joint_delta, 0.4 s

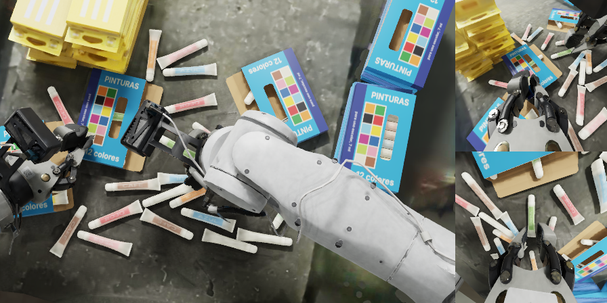R joints -31 -77 8 -80 -38 -2 63, 388 71 14, 13 34 -93, 93 -36 0, 19. L joints 44 -24 7 -96 31 5 26, 388 232 41, 70 -58 -42, -64 -77 -1, 0. Camera 234 4 1051, 16 2 -99, 13 -99 0

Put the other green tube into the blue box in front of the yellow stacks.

R499501499501500500498483
